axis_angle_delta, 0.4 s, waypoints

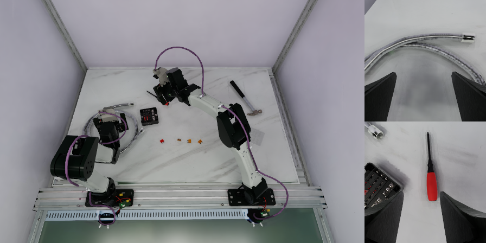R 478 93 100, 52 62 -58, 76 -65 -2, 56. L 356 335 63, 94 26 -21, 25 -97 -6, 84. Camera -169 5 945, 50 -1 -86, -1 -100 1

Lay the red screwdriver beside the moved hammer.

right position: 3.6 0.9 0.5; rotation: 0.50 -0.73 0.46 7.8; gripper: 5.6
left position: 0.0 0.0 0.0
